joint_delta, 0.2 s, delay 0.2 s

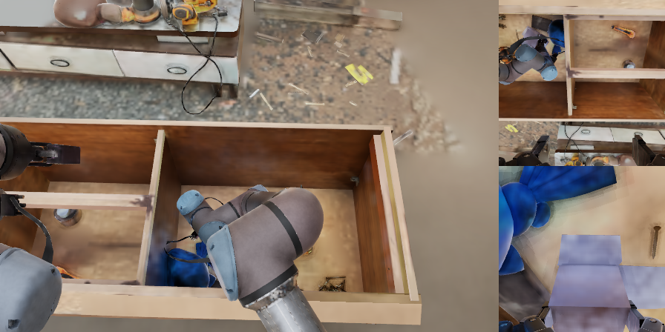R joints 124 -14 75 -120 -100 -194, 402 73 55, -34 -43 -84, 79 -62 0, 77. L joints 72 -125 113 -103 -82 -15, 376 366 806, 46 0 -89, 1 100 0, 87. Camera 48 30 1408, 46 1 -89, 2 -100 0

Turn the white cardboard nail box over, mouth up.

R497464544488497499499
